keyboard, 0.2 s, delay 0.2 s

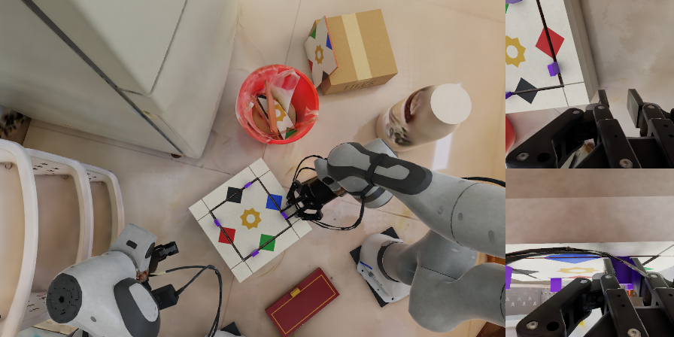R 157 981 -12, -66 58 -48, 58 -1 -82, 21. L -171 843 -100, 23 97 9, -90 25 -35, 24. Camera 1100, 5 99 12, 100 -5 0

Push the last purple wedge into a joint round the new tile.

R> f1 x21 L> x1
